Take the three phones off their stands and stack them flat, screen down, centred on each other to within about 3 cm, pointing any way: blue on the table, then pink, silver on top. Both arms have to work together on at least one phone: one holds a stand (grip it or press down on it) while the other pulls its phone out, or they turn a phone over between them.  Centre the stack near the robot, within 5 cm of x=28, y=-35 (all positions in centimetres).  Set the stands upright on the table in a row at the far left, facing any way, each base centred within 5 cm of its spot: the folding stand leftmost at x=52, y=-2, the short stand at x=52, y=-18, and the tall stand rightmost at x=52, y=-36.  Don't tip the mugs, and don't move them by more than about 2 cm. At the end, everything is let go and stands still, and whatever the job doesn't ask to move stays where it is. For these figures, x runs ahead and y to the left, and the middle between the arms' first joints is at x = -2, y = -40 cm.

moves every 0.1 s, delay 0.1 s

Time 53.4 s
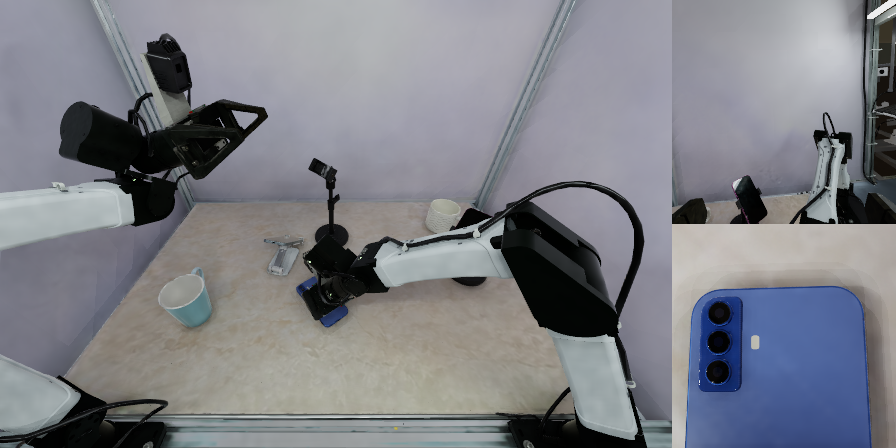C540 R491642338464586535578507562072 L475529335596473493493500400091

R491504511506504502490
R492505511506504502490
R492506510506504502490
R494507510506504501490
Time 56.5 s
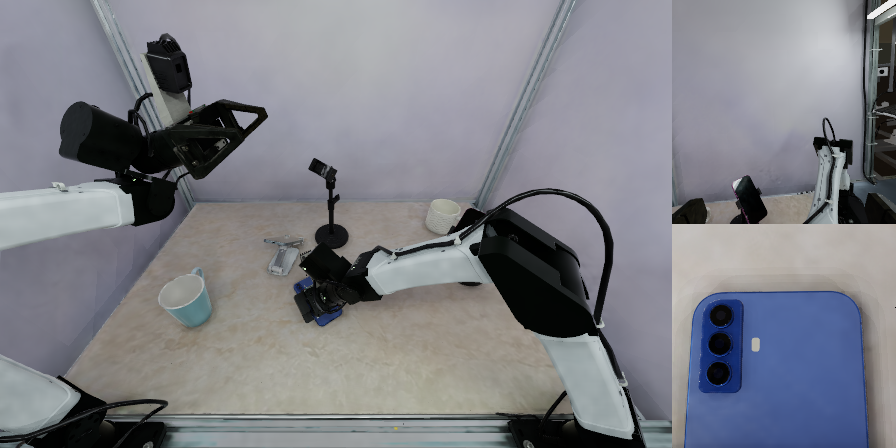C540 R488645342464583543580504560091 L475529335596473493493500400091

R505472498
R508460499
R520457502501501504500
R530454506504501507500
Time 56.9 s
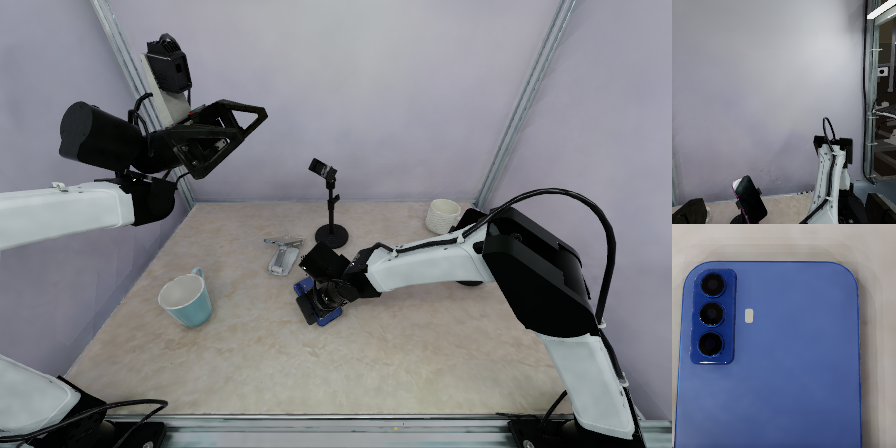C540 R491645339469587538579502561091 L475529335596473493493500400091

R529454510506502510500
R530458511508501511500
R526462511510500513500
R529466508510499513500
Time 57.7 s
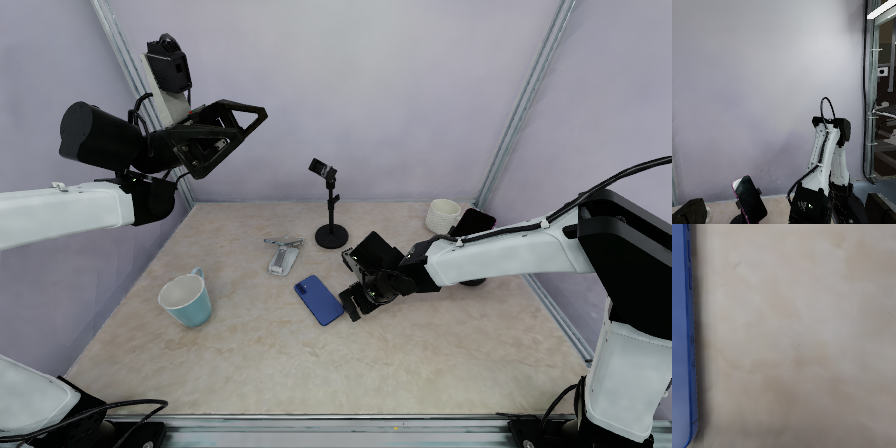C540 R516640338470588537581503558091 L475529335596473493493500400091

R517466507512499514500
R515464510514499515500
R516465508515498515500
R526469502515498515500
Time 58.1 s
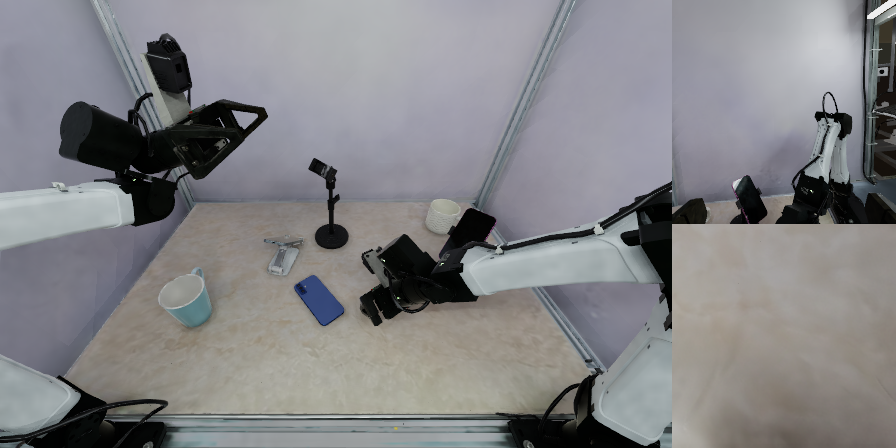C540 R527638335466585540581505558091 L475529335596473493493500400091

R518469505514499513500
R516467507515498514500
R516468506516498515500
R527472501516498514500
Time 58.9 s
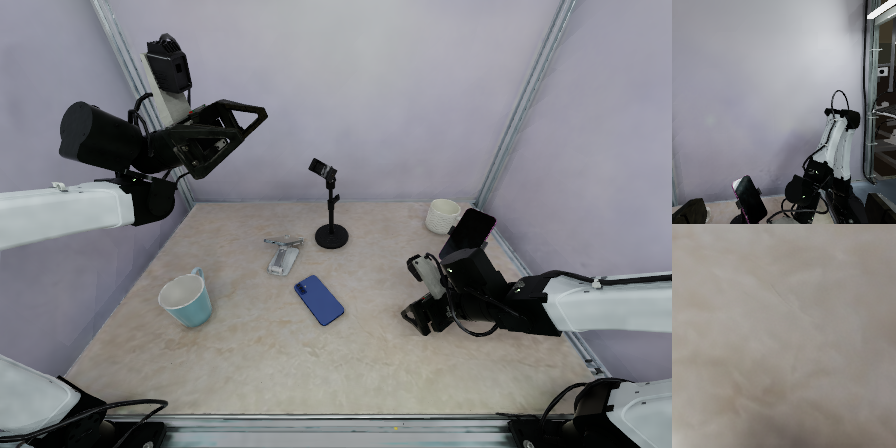C540 R550636329458577548581508558054 L475529335596473493493500400091

R520473506517497512500
R518471509518495512500
R520473511519494511500
R527477508519495511500
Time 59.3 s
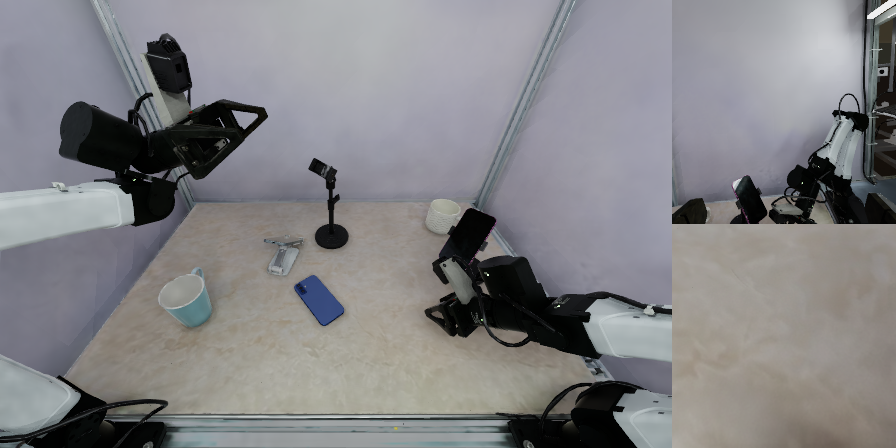C540 R559634329454571553581510557053 L475529335596473493493500400091

R531476511521495510500
R528474513523492510500
R521475514522491508500
R522476517522491507500
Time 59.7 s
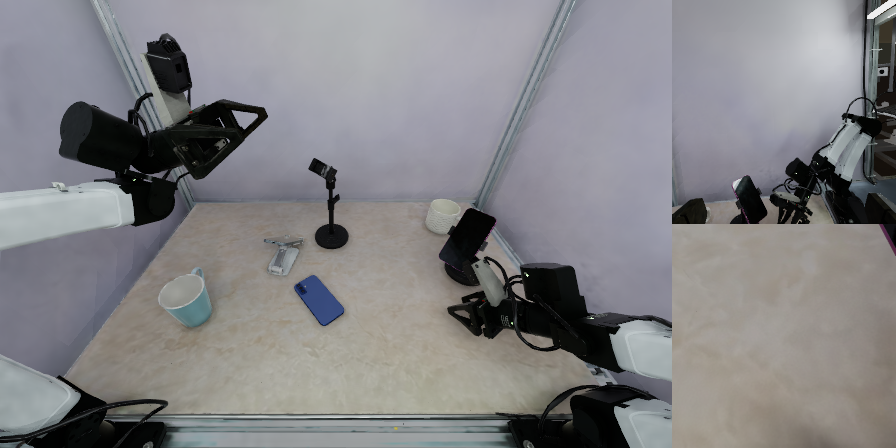C540 R573634331451564560583513554052 L475529335596473493493500400091

R521476518523489506500
R522478518522490506500
R525477523524490505500
R524473527526489504500
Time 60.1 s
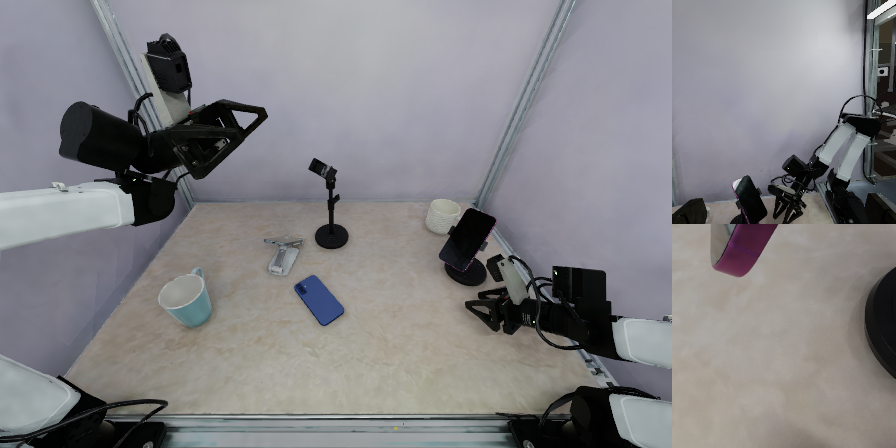C540 R585634334447555564582516554052 L475529335596473493493500400091

R527471532528489503500
R532466540530491501500
R531464541531491499500
R528467538529491498500
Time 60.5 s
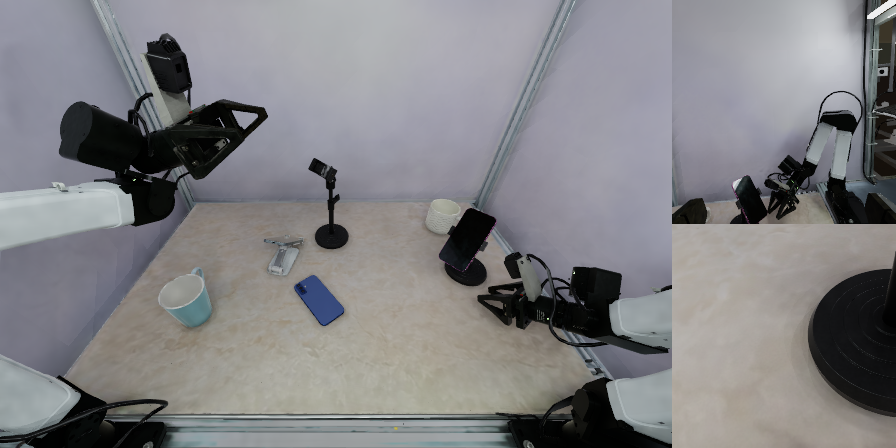C540 R595634341441544568580517558052 L475529335596473493493500400091

R521470529525492498500
R516473526523493497500
R511475524520494497500
R510477524519495497500
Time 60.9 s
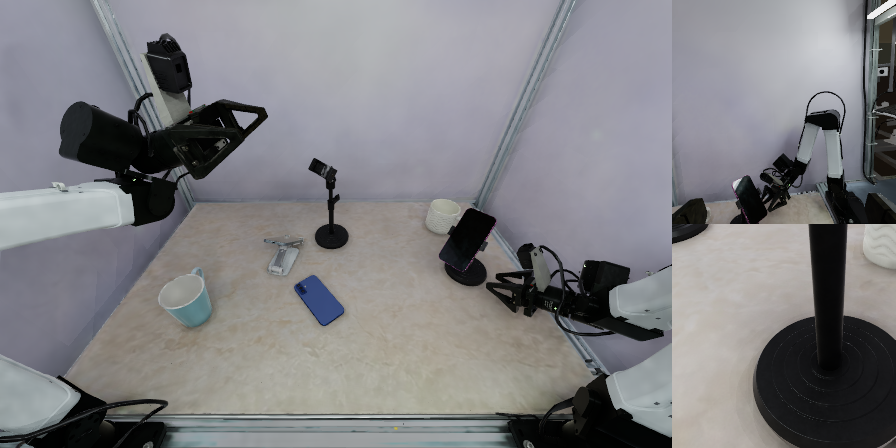C540 R601633348438535570578513562052 L475529335596473493493500400091

R511477523517496497500
R511477520516497497500
R507478518515497497500
R503480517513497497500
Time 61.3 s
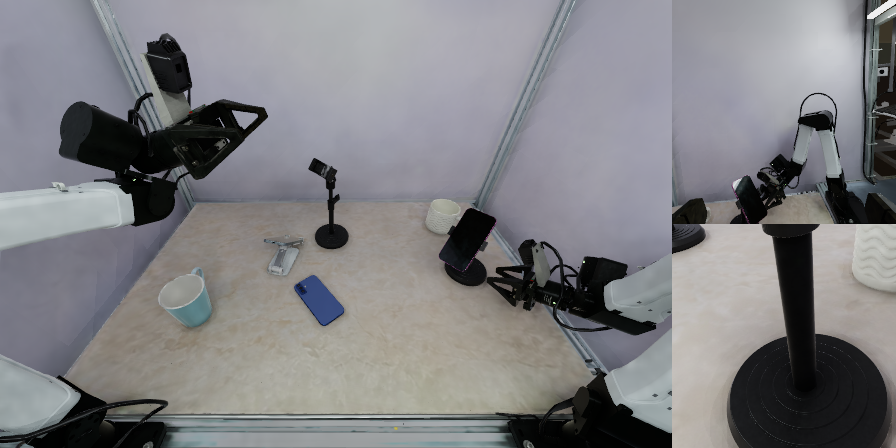C540 R603632352437532571577509563052 L475529335596473493493500400091

R499481516512497497500
R498481517511498497500
R498481516511498497500
R498482514511498497500
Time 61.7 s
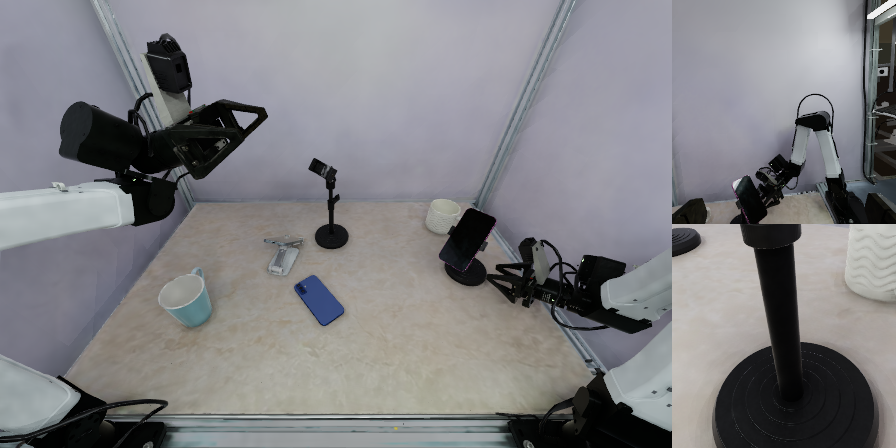C540 R603632354437530572577508564052 L475529335596473493493500400091

R500482512510499497500
R501482511510499497500
R501482510510499497500
R501482509509499496500
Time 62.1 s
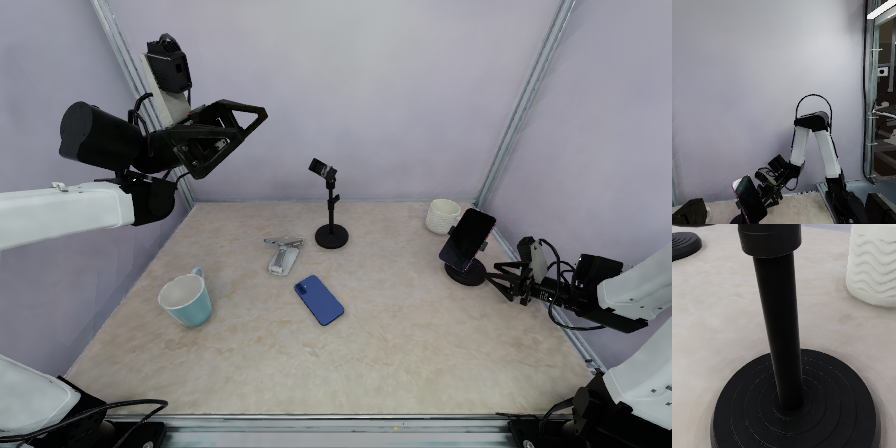C540 R603632355437529572577508564052 L475529335596473493493500400091

R501484508508498497500
R501487506507499497500
R501488504506499498500
R499492501504499499500
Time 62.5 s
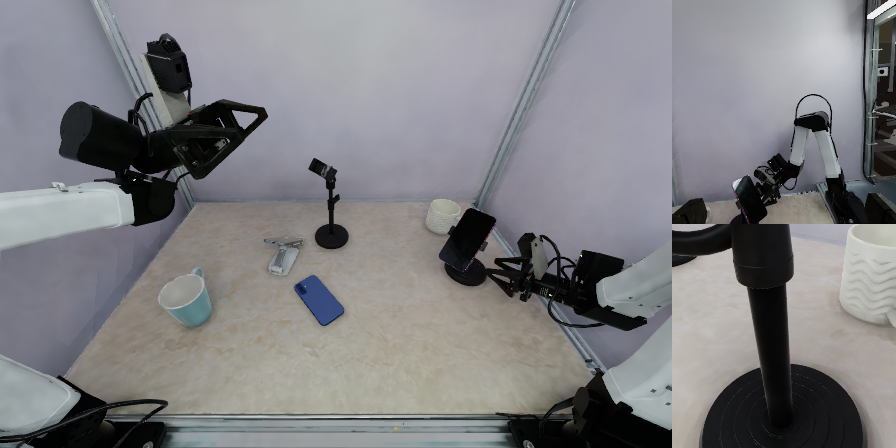C540 R603630357437527573576503564052 L475529335596473493493500400091

R499494500
R498496499
R499499499
hold
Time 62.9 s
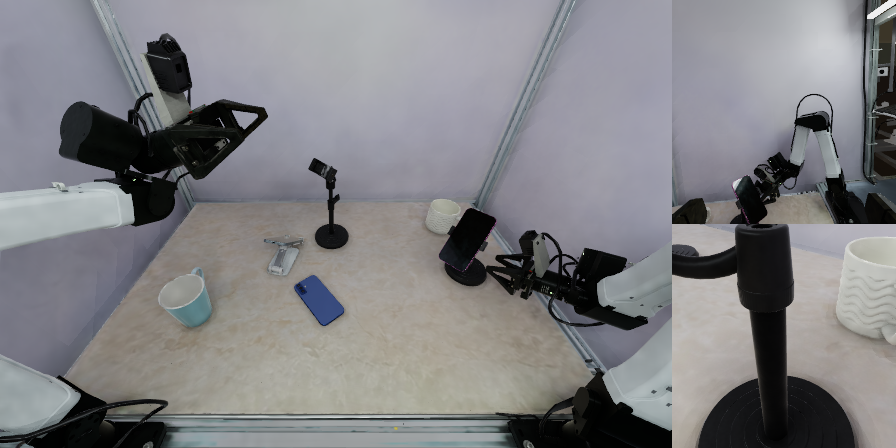C540 R603628357437525574576500565052 L475529335596473493493500400091

R499502499
R500502499
R500502499
R500502499
R500502499
R500502499
R500502499
R500502499
R500502499
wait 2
R496502504
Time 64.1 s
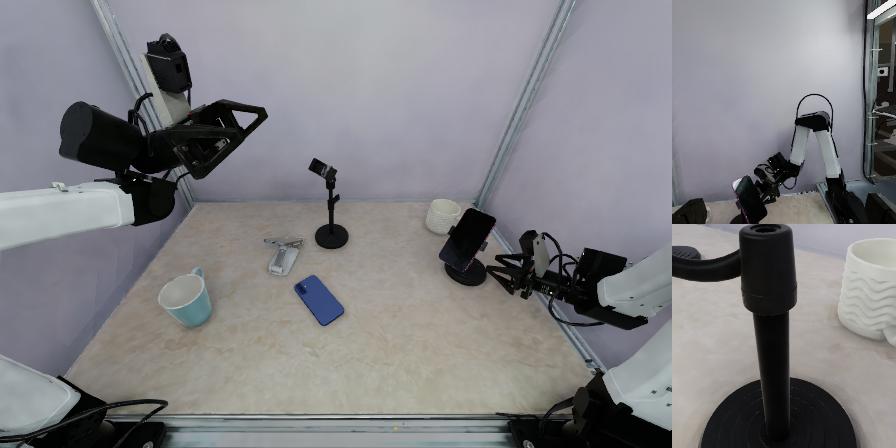C540 R603628357437525573576501565052 L475529335596473493493500400091

R492503508
R487504514
R487506519
R494507518500503498500
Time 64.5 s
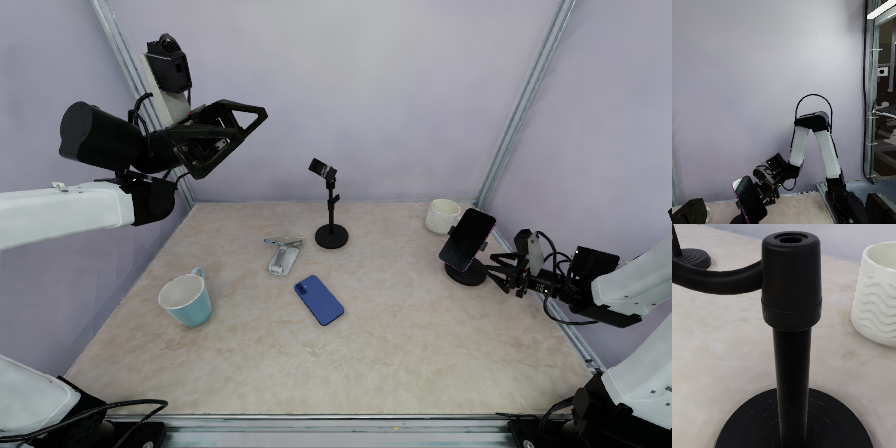C540 R599628358434525571574502568052 L475529335596473493493500400091

R497504520502504498500
R500501521503504497500
R499502520503504498500
R498502519502504498500
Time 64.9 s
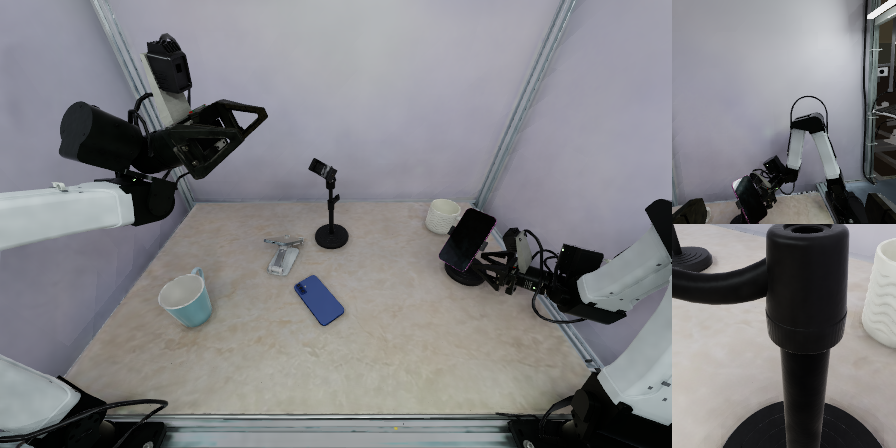C540 R596629361434525570573503568052 L475529335596473493493500400091

R501501515502504498500
R502501514502504498500
R502501515502504498500
R500502515502504498500
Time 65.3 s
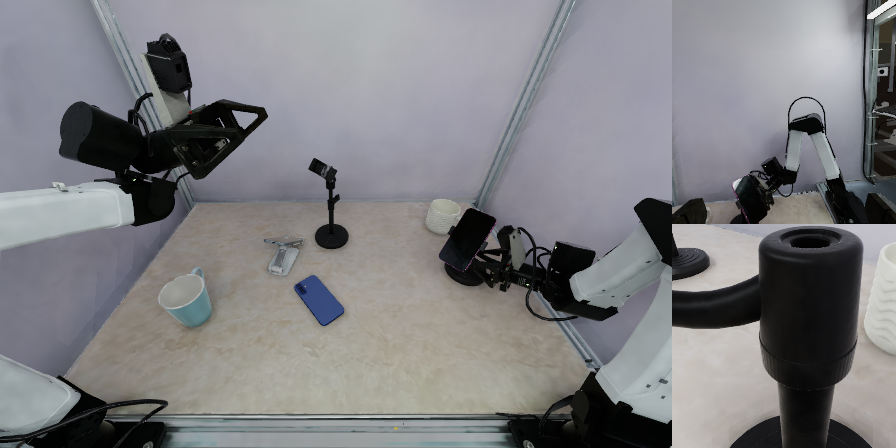C540 R594630364434525571573502568052 L475529335596473493493500400091

R499503515502503498500
R501502513502503498500
R504501511502504498500
R505500509502504498500
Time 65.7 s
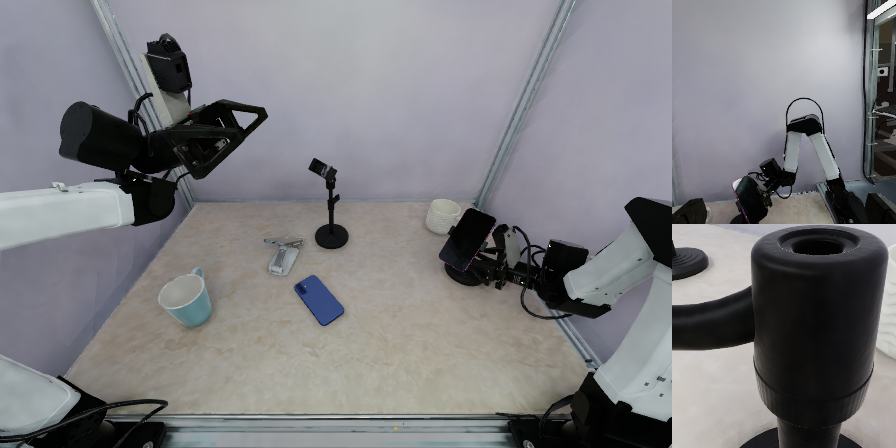C540 R592630365434525571573502568052 L475529335596473493493500400091

R505501508502504498500
R504501508502503498500
R504501508502503499500
R504501507
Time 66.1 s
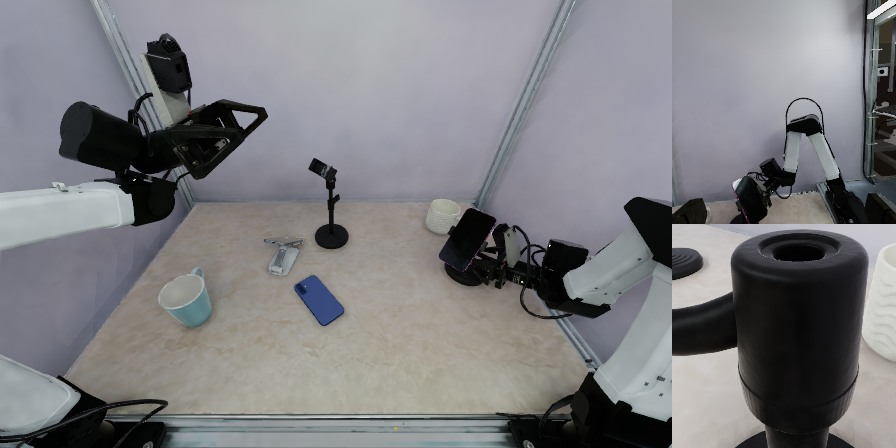C540 R593631366435525572574501567052 L475529335596473493493500400091

R503500505
R502499503
R501498501
hold
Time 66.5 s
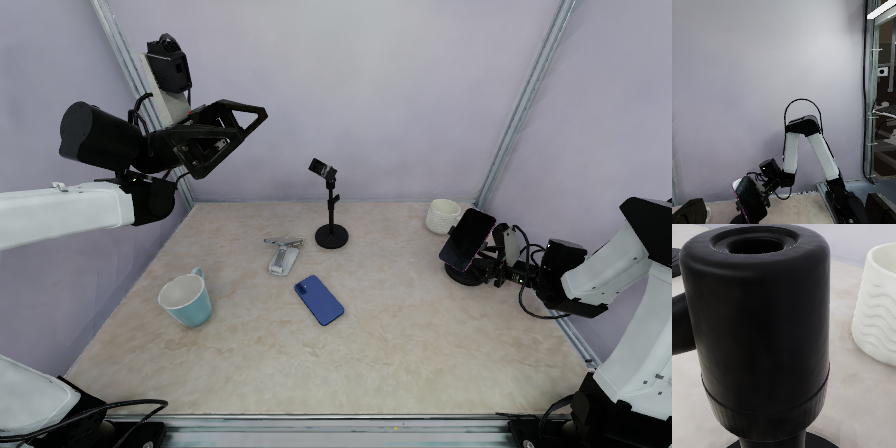C540 R594631368437525573576500565052 L475529335596473493493500400091

hold
hold
R500500500499500500460 L502504501499499503500
R500500500499500500460 L506509503499498505500
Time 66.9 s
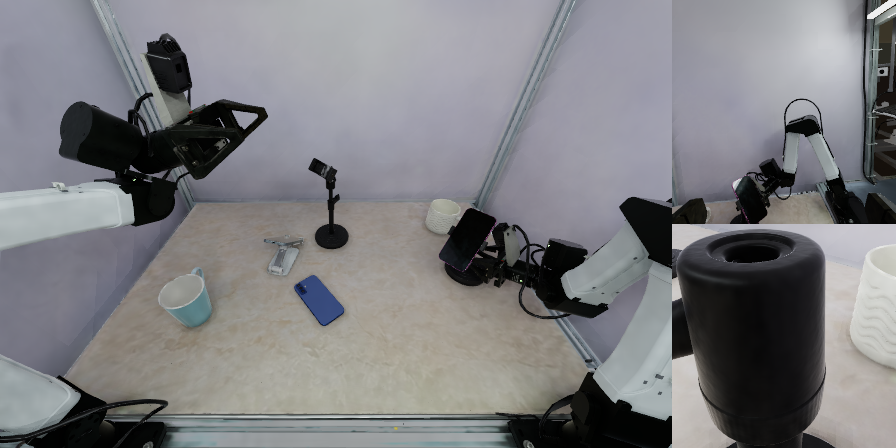C540 R594631368437525573576500565038 L475529335596474493493500400091

R500500500499500500462 L510515505498496508500
R500501499499500500484 L511517504499495510500
R500500499499500500485 L513518502499494512500
R500501499499500500485 L515519501499494513500
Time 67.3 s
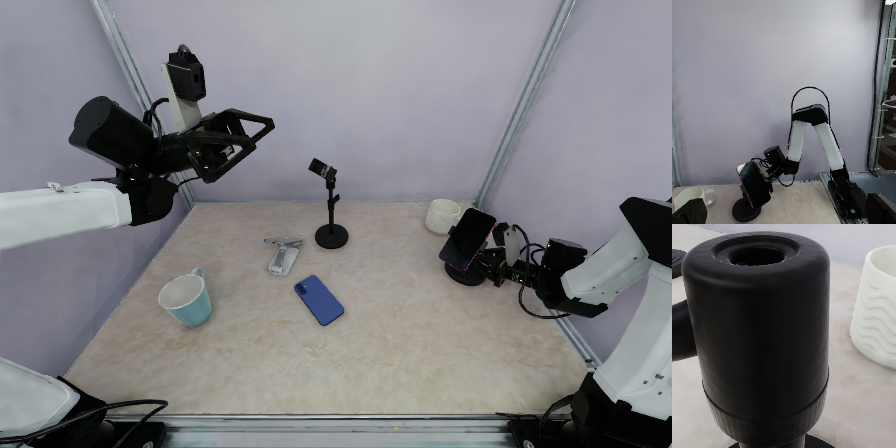C540 R594631368437525573576500565016 L478535338598482498497495400091

R500493502503499499490 L516520504499493513500
R499486504506498498490 L516520506499492514500
R499471506510497498490 L515520506500491514500
R499457507513497497490 L515520505500491514500
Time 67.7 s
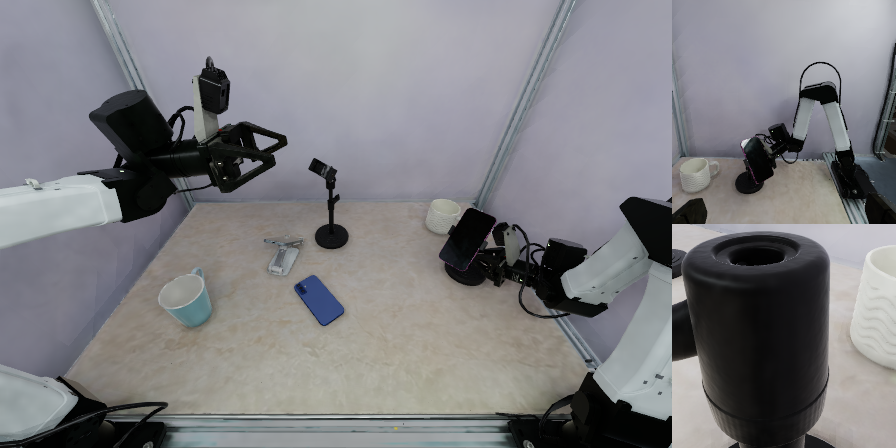C540 R594631368436525573575500566016 L483542340600494503503491400091

R499457507514497497490 L510513502501493510500
R498443508517496497490 L508511502502494509500
R497431510521495496490 L508510502502495509500
R497427510521494496490 L509507502503496508500
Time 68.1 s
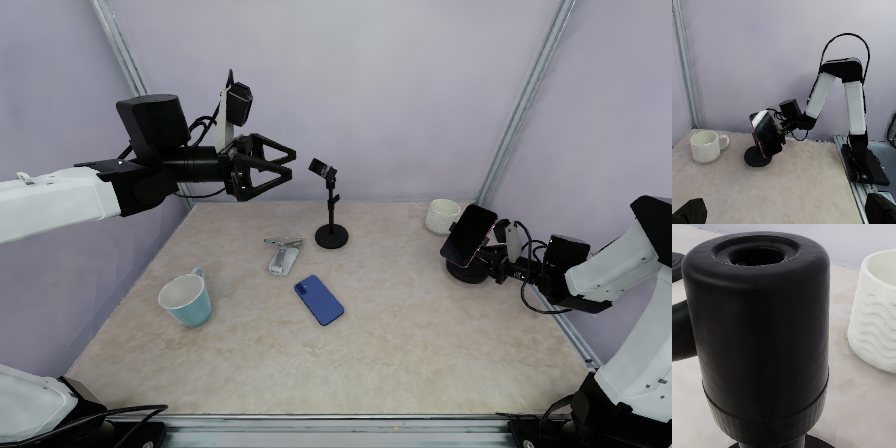C540 R594627368437526573576501565016 L486549343599507512512488401091

R489424509521495496490 L512510502502496510500
R480429506519496498490 L514516504501495511500
R466441503517498500490 L515520506500494512500
R457450502516500502490 L514520506499495512500
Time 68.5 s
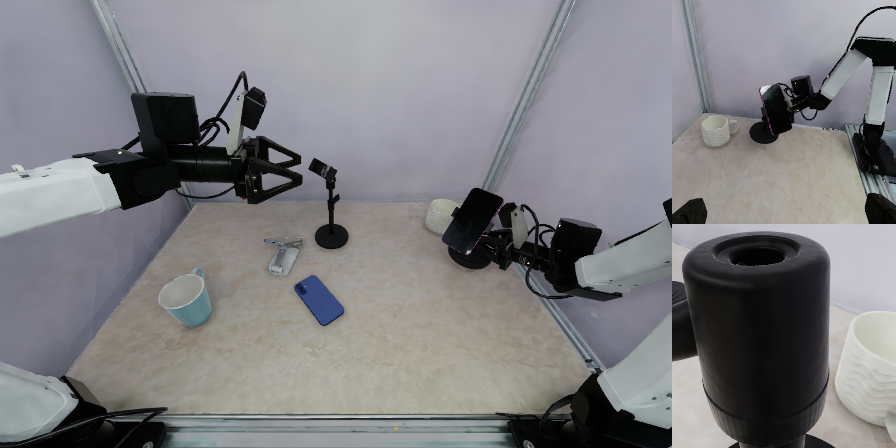C540 R591615370437521574575493566016 L490552344598515516517489402091

R457457502515503503490 L512516505500495510500
R459460500516505504490 L510512505501496509500
R461455501518507506490 L510511504501496508500
R462448504521508507490 L511509504501497508500
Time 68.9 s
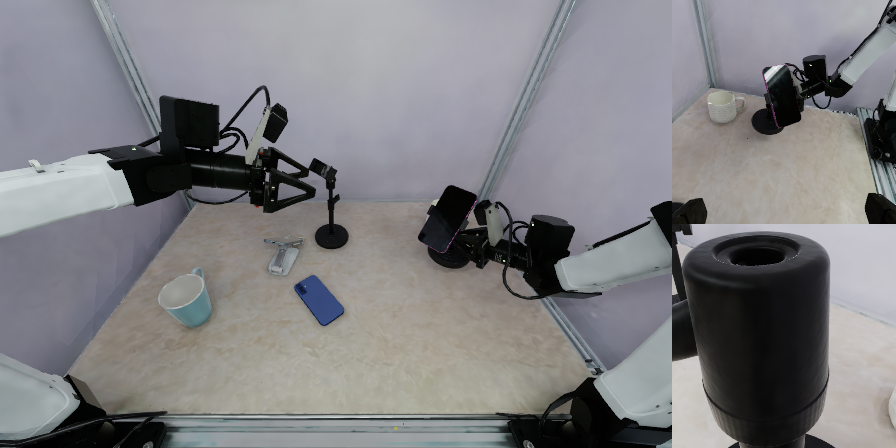C540 R574615369436524573575497566016 L493560346594528521525488404091

R473444505522508507490 L509505502502498506500
R473442506523508508490 L509505502502498506500
R473442505522509510490 L509505502502498506500
R466441504522509511490 L512506503502498507500
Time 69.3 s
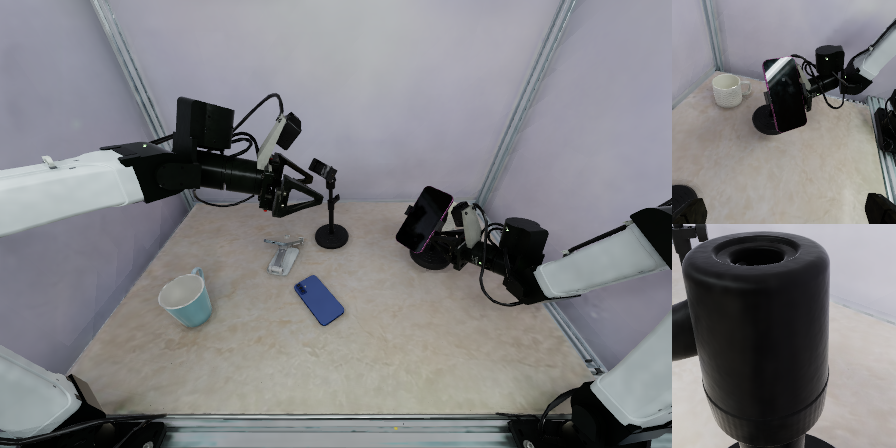C540 R564615369439523576577496563016 L495564347591535523529488405091

R470442503522506512490 L510503502502499505500
R470443503521507513490 L510505502502498505500
R472444506520509514490 L510505502502498506500
R467444507519510515490 L512505503502498506500
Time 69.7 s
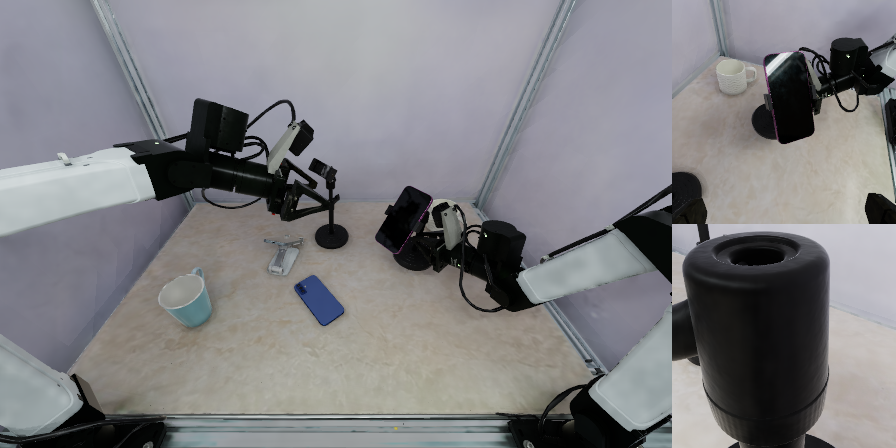C540 R552614367440521577579496562016 L497568348587542526533489406091

R472442508520508516490 L511502502502499505500
R468436510521508518490 L510504503502498505500
R482430515522508518490 L507500501502499503500
R491426517523508518490 L506496500503500501500
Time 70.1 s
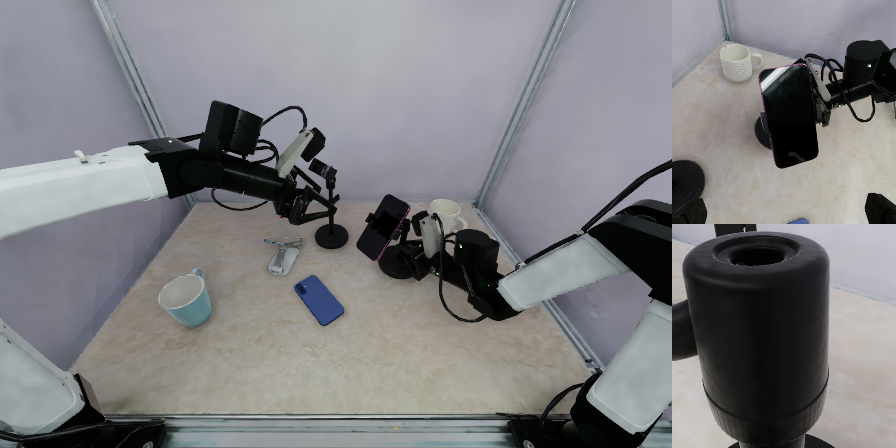C540 R541618364444525579581498559016 L500572350583548528537490408091

R498425516524506518490 L505492499503501500500
R501427514523504517490 L505490499503502499500
R499428513523503517490 L505489498503502498500
R483430509522503518490 L509495499503501500500
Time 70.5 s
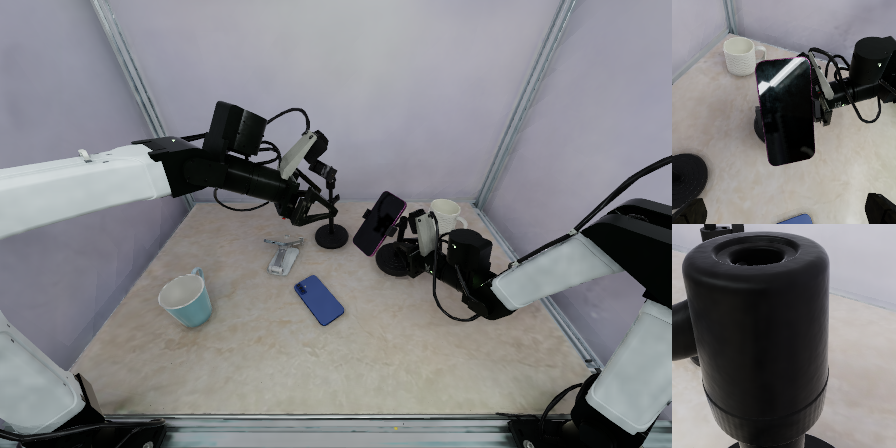C540 R541617366447524581584498555016 L500572350581551529539491408091

R470435505520504518490 L511501501502500503500
R461448500517504516490 L514509504500498507500
R459465496513503515490 L515517507499495510500
R474485498511503512490 L514523508497494513500
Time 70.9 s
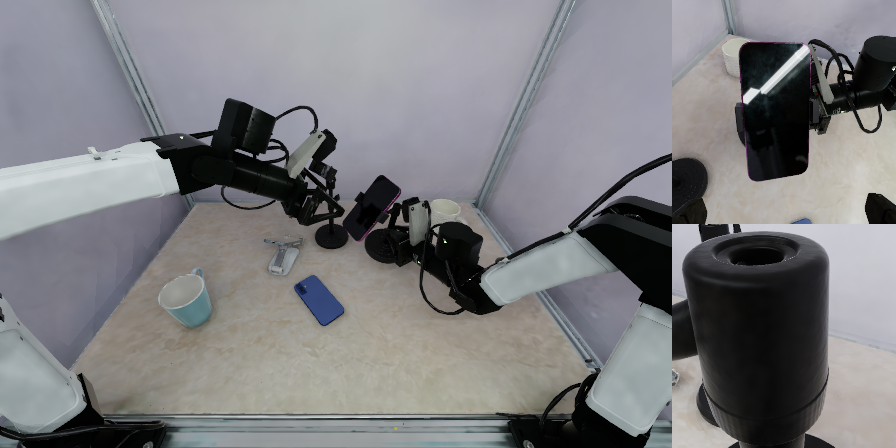C540 R529607367447512584585501553016 L504574351579554530540493408091

R490496502509504510490 L513526508497493514500
R502499505510505509490 L511525509497492514500
R505495505512504510490 L510525509497491514500
R504488504514503512490 L510525508496491513500
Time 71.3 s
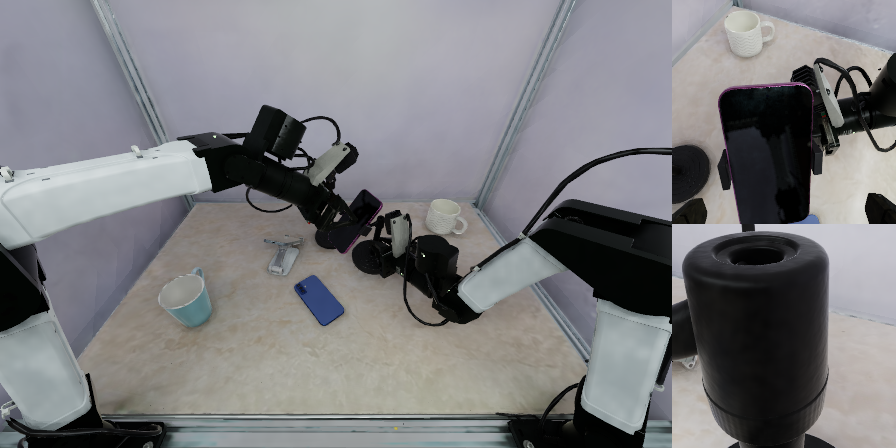C540 R526619367449517585586501551016 L509582353569565533545497411091

R503484503515501512490 L510525508496491512500
R504488498510501509490 L509524508496493509500
R506492495507500506490 L508521508497494507500
R506487494507500506490 L505513506498496504500
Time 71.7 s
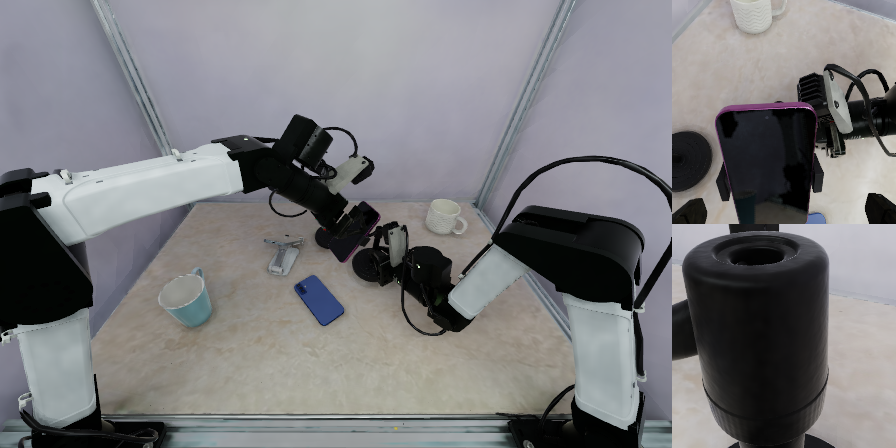C540 R526625367450517585586501551016 L513588355561572534549500413091

R509494493504500503490 L502505503499497501500
R510502491502500501490
R510507490500500500490 L501496500
R509508490500500500490 L501496499
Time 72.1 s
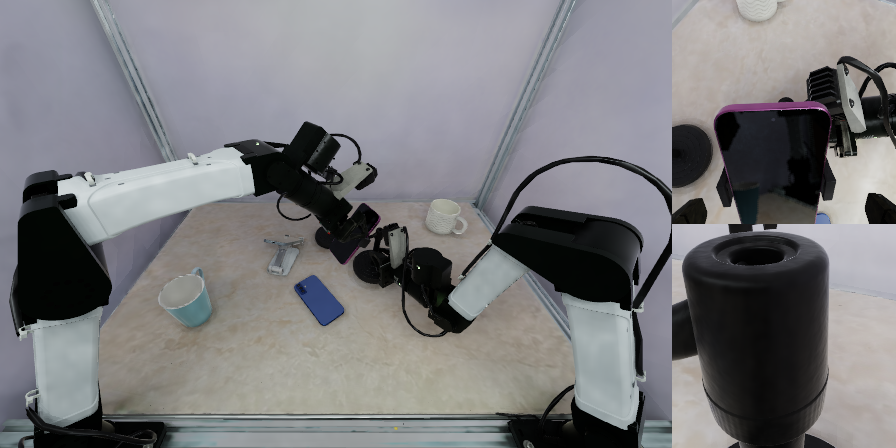C540 R526627366450519585586500551016 L514592357557574535551501414091

R508507491500500500490 L501496499
R509505492501500500490 L501496499
R509504492501500501490 L501496499
R509504493501500501490 L500496500
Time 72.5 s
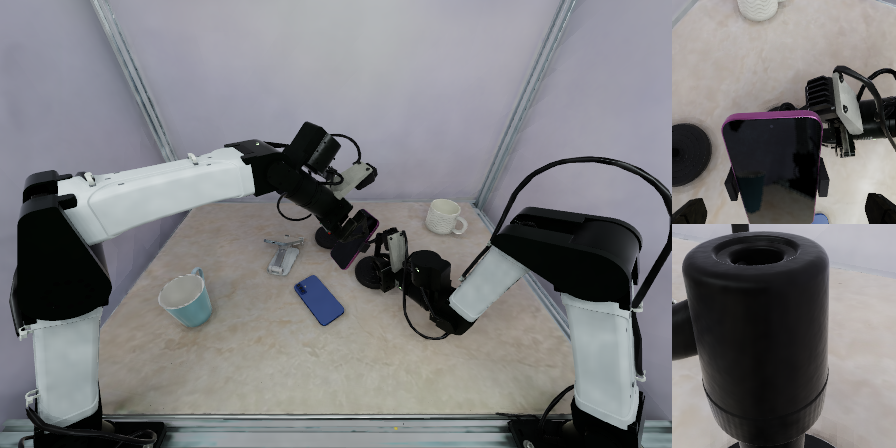C540 R527630365451524584586500551016 L514592357557574535552500414091

R509507491500500500490 L500496500
R509510490500500499490 L500497500
R509512490499500499490 L500496500
R510512490 L500497500
R510512491 L500496500
R510512491 L500497500
R510512491 L500497500
R510512491 L500497500
R510512491 L500497500
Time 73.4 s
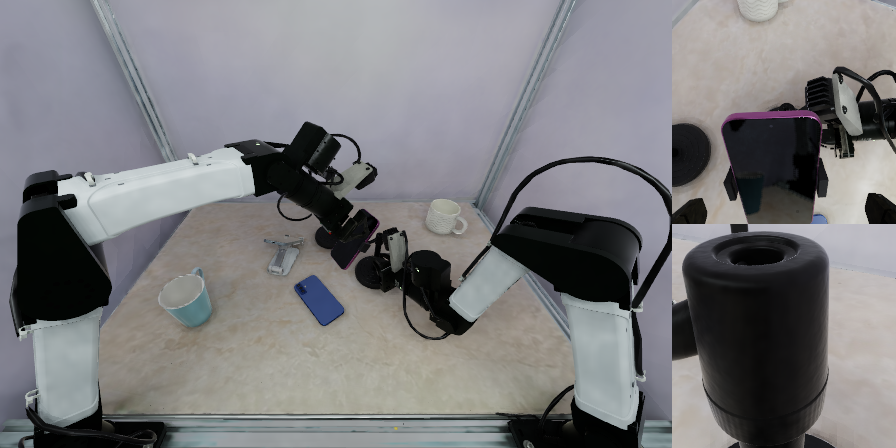C540 R527630365451524584586500550016 L514592357558574535552500415091

R508511491 L499498500
R506511493 L499498500
R504512495498499497490
R503512497497499497490
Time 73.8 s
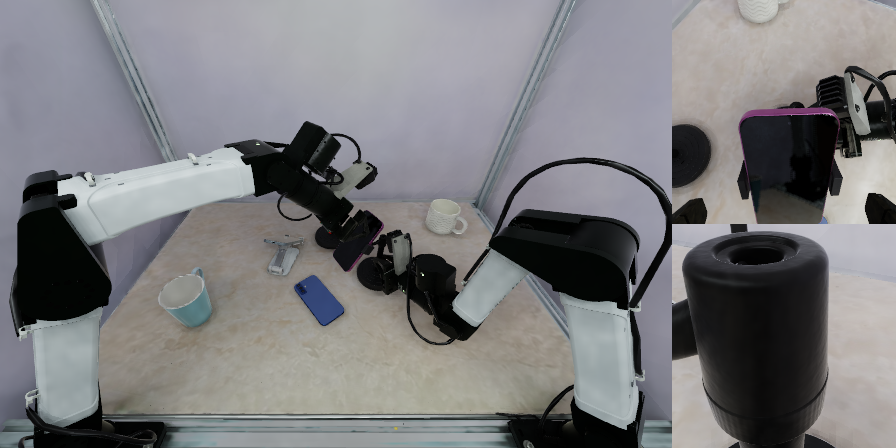C540 R529630363451521584586500550016 L514591357558574535552500415091

R502512497497499496490
R502512498496499496490
R502512498496499496490
R502512498496499496490
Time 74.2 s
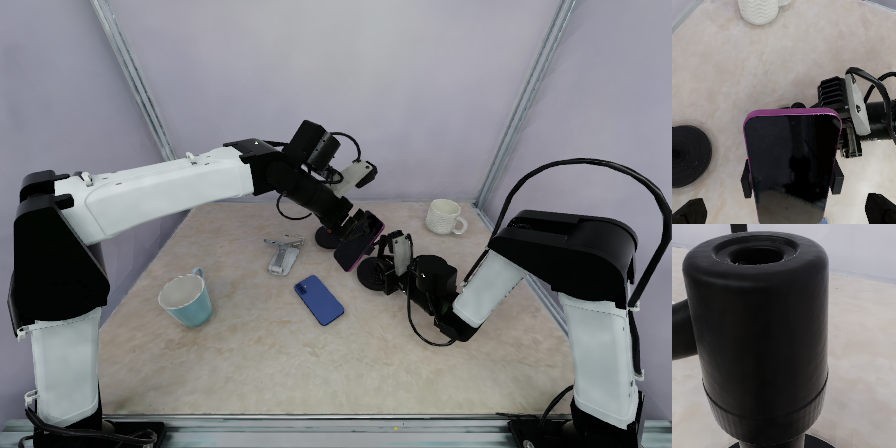C540 R529630363451520584586501550016 L514591357558573535552500415091

R502512498497500496490
R502511498497500496490
R503511498497500497490
R502511498496500497490
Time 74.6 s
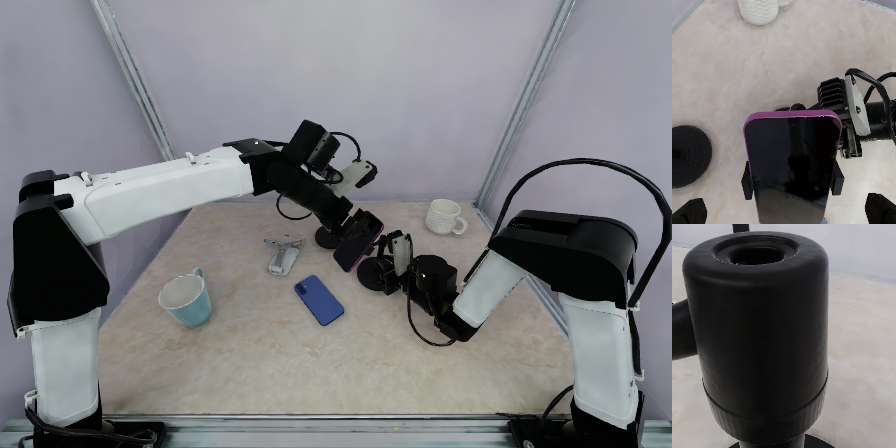C540 R529630363450521584586500551016 L514591357558573535552500415091

R502511498496500497490
R503511498496501497490 L504505501
R503511499496501497490 L508510503
R503511499496501497490 L513515505
R502511498496500497490 L518521507
R502511498496500497490 L517522506
R502511498496500497490 L519526506499500503500
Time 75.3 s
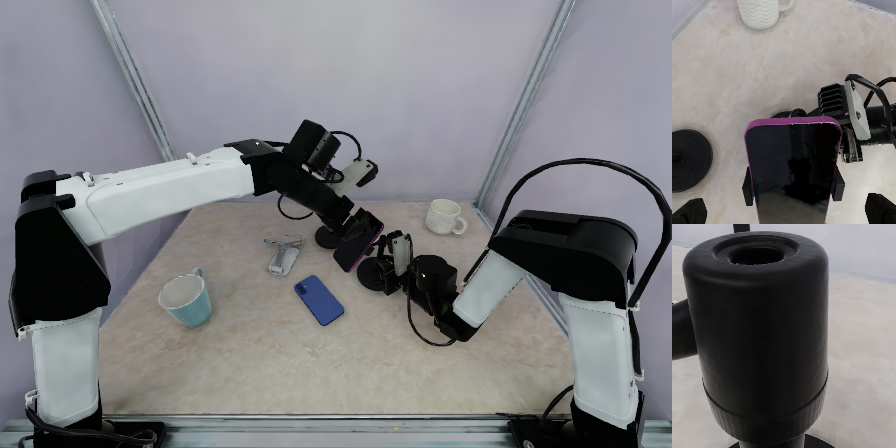C540 R529630363450521584586500551016 L515591357559572536552500414091

R502511498496500497490 L518524507
R502511498496500497490 L518520508
R502511498496501497490 L516519507
R503511499496501497490 L512516506
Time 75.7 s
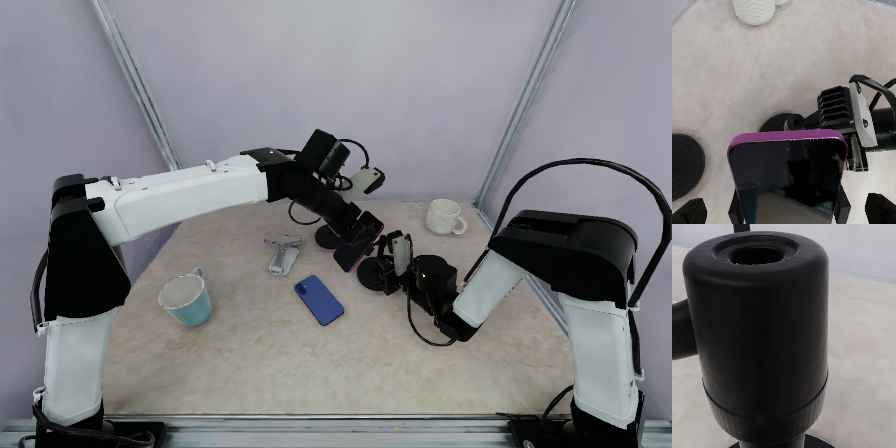C540 R529630363450521584586500551016 L519596358558573535551501414091

R503511499496501497490 L512515506
R502511498496500497490 L513516506
R502511498496500497490 L514517506
R502511498496500497490 L514519506
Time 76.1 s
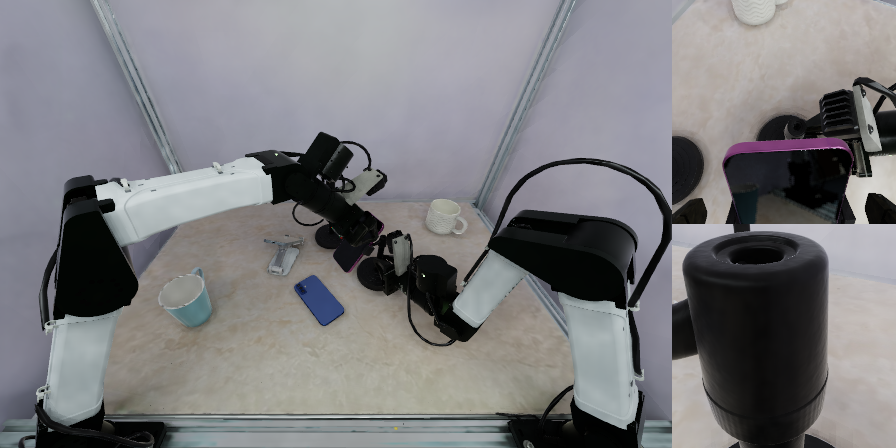C540 R529630363450521584586500551016 L520596359558573535551501414091

R502511498496500497490 L512518505
R502511498496500497490 L510514505
R502511498496501497490 L509511504
R503511498496501497490 L509510504
